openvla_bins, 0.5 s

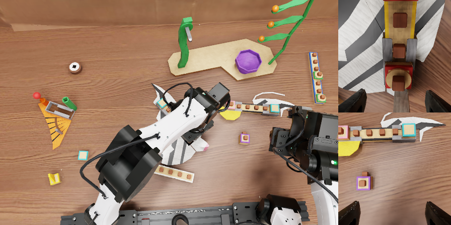R 332 69 732, 6 -16 99, 99 11 -5, 63. L 77 68 845, -2 36 93, 77 -59 25, 58. Camera 888, 0 -34 -94

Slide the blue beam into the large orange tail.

129 126 128 128 127 127 169 128 126 126 129 129 129 153
